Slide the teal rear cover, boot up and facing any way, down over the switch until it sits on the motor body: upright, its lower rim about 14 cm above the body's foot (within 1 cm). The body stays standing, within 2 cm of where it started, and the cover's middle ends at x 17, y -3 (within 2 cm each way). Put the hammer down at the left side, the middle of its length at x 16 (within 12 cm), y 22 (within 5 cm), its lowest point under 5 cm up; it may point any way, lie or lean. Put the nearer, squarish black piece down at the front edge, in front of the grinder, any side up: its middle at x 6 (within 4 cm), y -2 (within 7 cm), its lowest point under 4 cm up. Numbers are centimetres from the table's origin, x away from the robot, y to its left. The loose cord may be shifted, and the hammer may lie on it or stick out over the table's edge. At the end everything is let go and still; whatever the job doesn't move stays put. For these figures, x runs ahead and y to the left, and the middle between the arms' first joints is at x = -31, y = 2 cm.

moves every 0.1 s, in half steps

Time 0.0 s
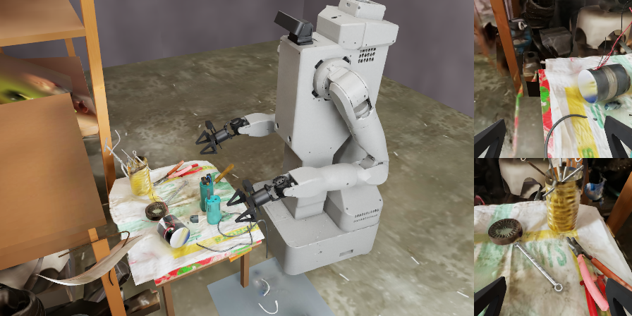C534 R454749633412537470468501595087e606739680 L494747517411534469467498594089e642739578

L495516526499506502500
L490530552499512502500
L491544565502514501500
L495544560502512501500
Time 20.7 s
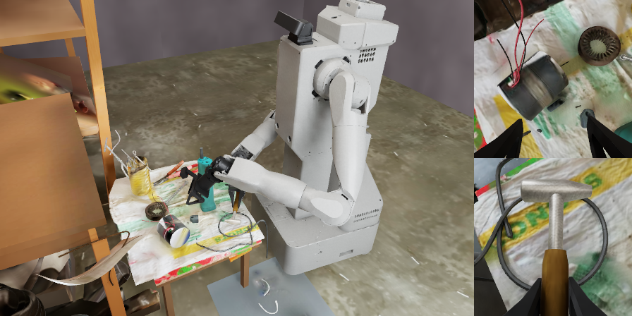C534 R499784564491579439401500515023e561746690 L451752543436577505507500600058e585727501

R487482423494492500490
R489484419496490499490e473512427
R489484424496490499490e480510427
R491478418494492500490
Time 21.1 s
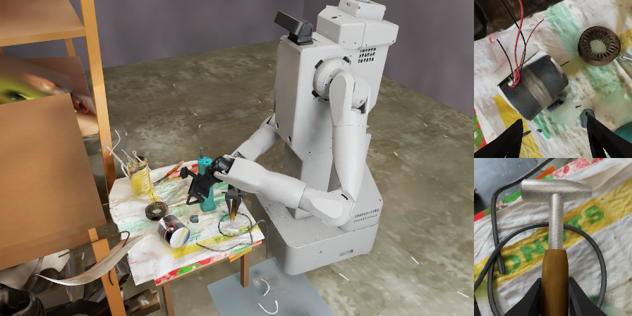C534 R496784551494579439400500509023e555748677 L451752543436577505507500600058e585727501

R494480415494490498490
R492482423496490499490
R487494425494492500490
R489508430494492500490e490500435
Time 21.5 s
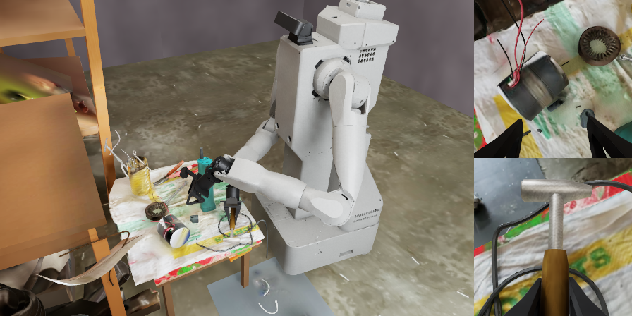C534 R495785538498578438400500503023e550748666 L451752543436577505507500600058e585727501

R495516439496492499490e496498439
R504520459497496497490
R504514476494498498490
R502514488
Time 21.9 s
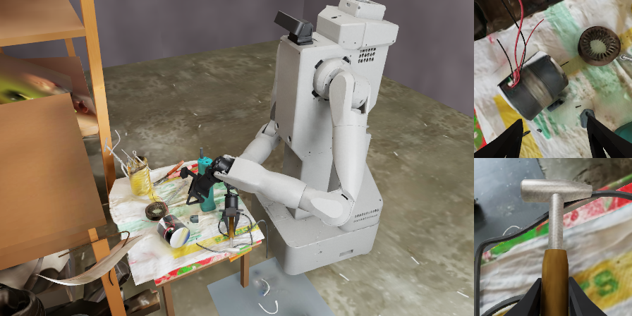C534 R494791532499578438400500501023e550748659 L451752543436577505507500600058e585727501

R502516494
R503512492
R503504491e516500485
R504502489e516500485
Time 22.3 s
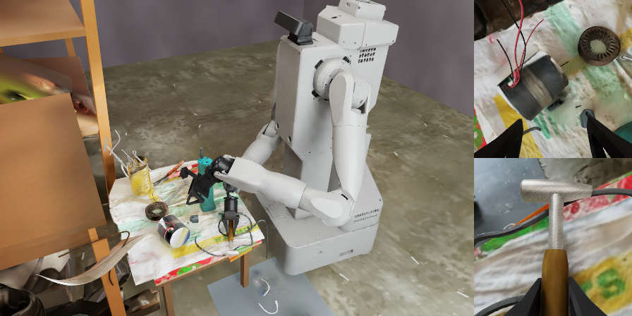C534 R494795532499578438400500501023e551748658 L451752543436577505507500600058e585727501

R505502487
R505506491
R506506494
R506504496
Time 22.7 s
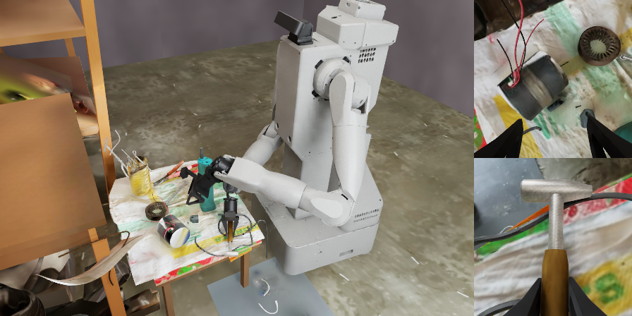C534 R493796531499577437400499501023e552748657 L451752543436577505507500600058e585727501

R506504496
R506502496
R506502496
R505502498
R505502498
R505502498
R503500497
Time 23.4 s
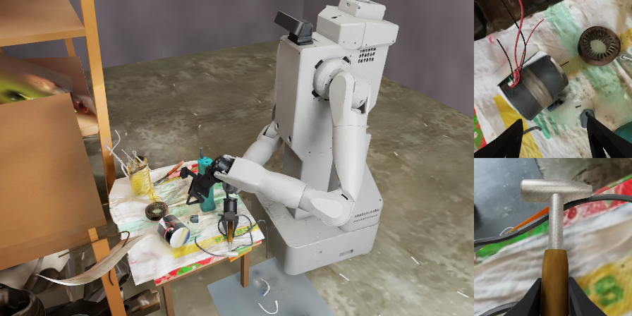C534 R493796531499577436400500501023e552748657 L451752543436577505507500600058e585727501

hold
hold
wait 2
R502500501500500500520
R502500501500500500520
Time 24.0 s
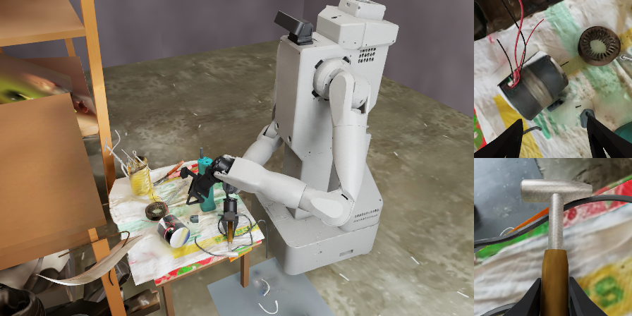C534 R493796531499577436400500501030e552748657 L451752543436577505507500600058e585727501

R500500500500500500518
R499498502500500500505
hold
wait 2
R499472504500498500500
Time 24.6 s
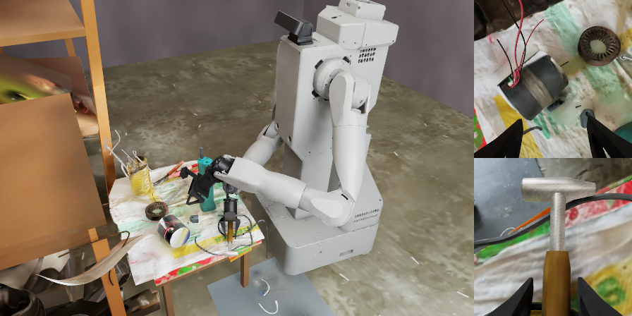C534 R494795531500577436400500501038e552748657 L451752543436577505507500600058e585727500

R500442506500496500500
R499420504499494502500 Le490474469
R491446507 Le487464459
R494470534501496503500e501502526 L498492489
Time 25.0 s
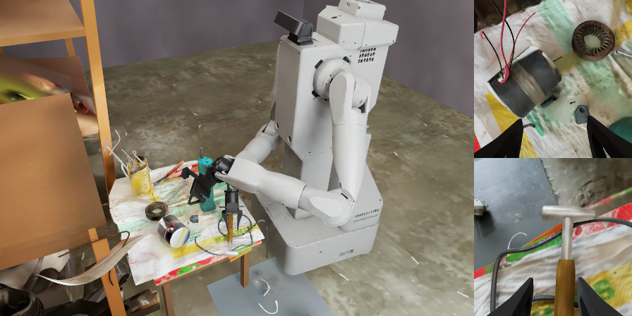C534 R495783531503576435400501496038e550748660 L451753544437577506508499600058e584723496

R505486563502494501500e514504550 L492488487
R512494579502494501500 L502504507e485464465
R516504580502492501500 L507512515e482456455
R514502579502492501500 L500498494
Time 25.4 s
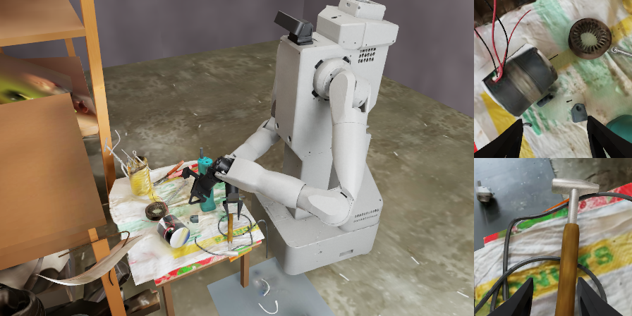C534 R498781544506577436400501492038e552748671 L452753546437577507509498600058e582719492

R513498577502494501500 L488484474497496503500
R510498578502494501500e521494565 Le484462467
R510500578500492500500e524494564 L510516514e484458462
R513502575499494502500 L506506500
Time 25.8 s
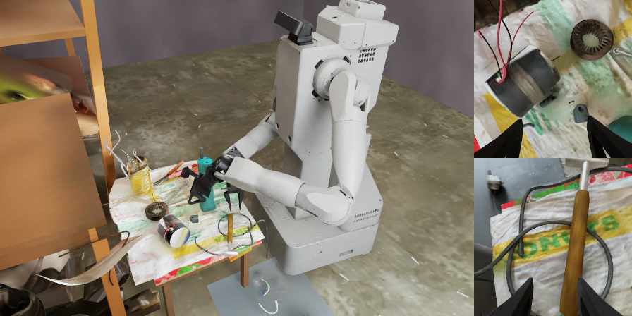C534 R499780558508576436401500487038e555747683 L452753545437577507509498600058e580715488

R510502578502494501500 L492486482
R507500581503492499500 L497496497
R497500580502492501500 L507510509e486466474
R490500579501494503500 L508510507e485462471
